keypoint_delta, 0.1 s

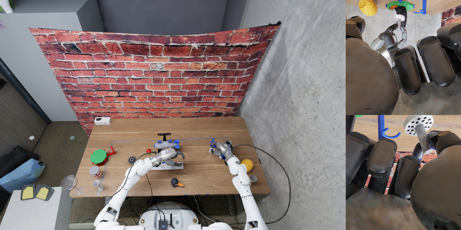R 281 1160 662, -33 91 25, -33 14 -93, 7, tips -58 -155 224, -58 -172 225, -30 -140 134, -6 -137 140, 10 -146 127. L 53 1117 544, 66 75 -7, 43 -29 86, 31, tips -60 150 218, -59 191 219, -28 154 120, -7 157 116, 12 162 110. Camera 1339, -1 76 65, 100 1 0

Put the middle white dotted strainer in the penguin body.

R544468520507498507509498523t500501500i500501500m500500500l500500500 L502500500501498503497501495i500500500m500500500
